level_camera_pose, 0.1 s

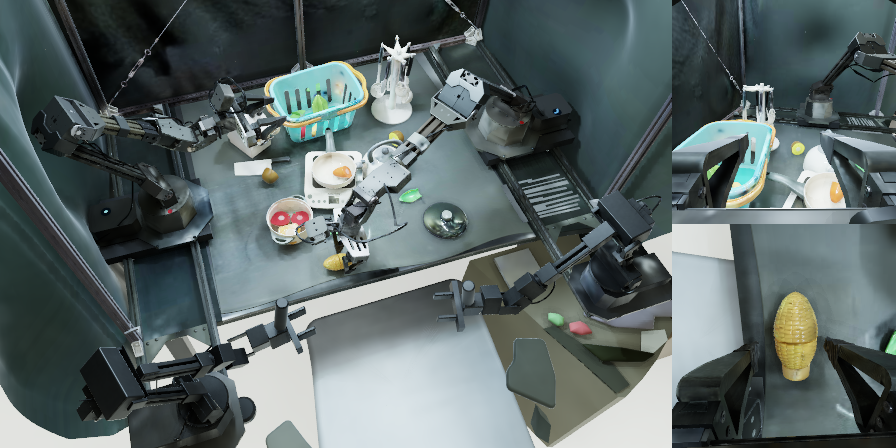R 18 1187 681, -23 95 -19, -28 12 95, 59. L -144 975 983, 89 -2 45, 45 -3 -89, 68. Camera 1212, 0 83 55, 100 0 0
R505797420477595481472512595059 L464744496589498545545497411068

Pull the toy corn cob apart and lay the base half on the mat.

R505797421477596481472512595058
